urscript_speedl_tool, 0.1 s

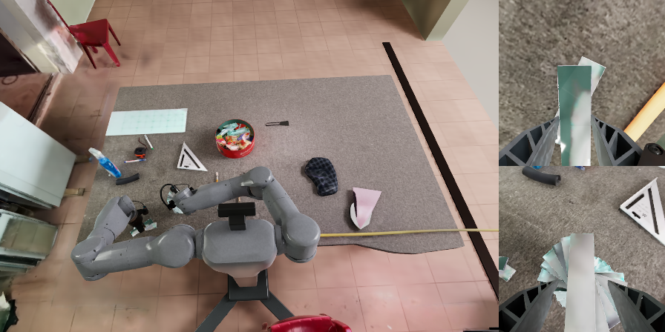R -372 1186 487, -38 82 42, 74 0 67, 49. L -584 1314 378, -1 100 -3, 62 -1 -78, 30. Camera 1360, -2 87 49, 100 2 0

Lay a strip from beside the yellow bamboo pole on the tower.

speedl(in_tool([-0.060, 0.141, -0.097, 0.00, 0.00, 0.00]), a=5) # right
rq_move(101) # right
speedl(in_tool([0.094, 0.012, -0.230, -0.04, 0.03, 1.45]), a=5) # left
rq_move(255) # left
